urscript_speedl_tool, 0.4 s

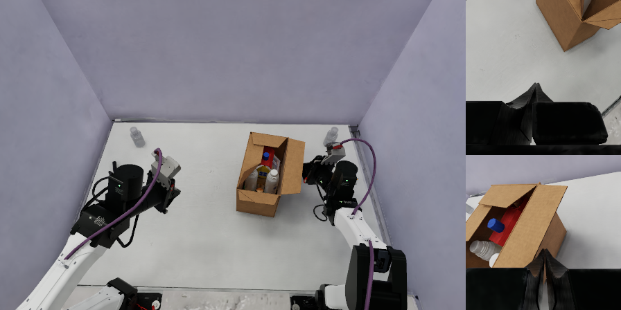R 232 804 505, -36 25 90, 88 41 24, 0. L -167 707 358, 57 50 65, 75 0 -66, 0. Camera 980, -1 83 56, 100 1 0

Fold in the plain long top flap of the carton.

speedl(in_tool([0.052, -0.029, -0.011, -0.01, -0.01, 0.00]), a=5) # right
rq_move(255) # right
speedl(in_tool([0.000, 0.000, 0.000, 0.00, 0.00, 0.00]), a=5) # left
rq_move(255) # left
